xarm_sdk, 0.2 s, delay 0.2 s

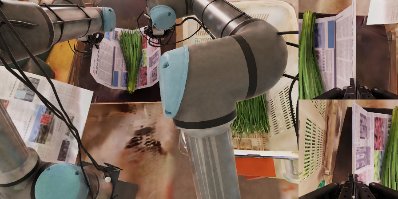R 661 174 195, 1 0 -100, -24 97 0, 3. L 588 463 199, 0 -1 -100, -25 97 -1, 3. Camera 51 -7 962, 37 19 -91, 23 -97 -11
right.set_servo_cartesian([661.3, 174.5, 194.9, -179.8, 0.4, -166.0])
right.set_gripper_position(25)
left.set_servo_cartesian([587.9, 463.4, 199.0, -179.6, 0.1, -165.6])
left.set_gripper_position(25)

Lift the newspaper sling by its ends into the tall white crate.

right.set_servo_cartesian([660.8, 174.1, 209.8, -179.8, 0.3, -166.0])
right.set_gripper_position(0)
left.set_servo_cartesian([587.7, 463.2, 214.3, -179.6, 0.1, -165.6])
left.set_gripper_position(0)
